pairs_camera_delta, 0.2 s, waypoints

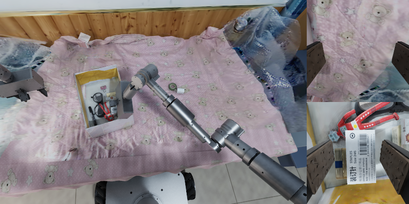R -183 37 830, -44 38 81, -16 -93 34, 52. L -514 -28 717, -10 34 94, -94 28 -21, 75. Camera 872, 6 -41 -91

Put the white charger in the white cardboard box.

R: position x=+54 y=-66 z=-95 rotation rx=+0.4 ry=-0.6 rz=+0.3 grip=-5 | L: position x=+0 y=+0 z=+0 rotation rx=+0.6 ry=+0.3 rz=+0.1 grip=-1
